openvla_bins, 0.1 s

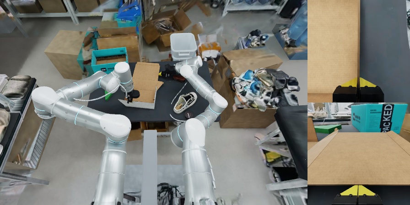R 62 -281 1627, -83 19 52, 14 -84 52, 0. L -197 -7 1399, 2 54 84, -13 84 -53, 2. Camera 1266, -2 -53 -85

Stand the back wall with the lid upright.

127 128 128 128 128 128 0 128 128 128 128 128 128 0
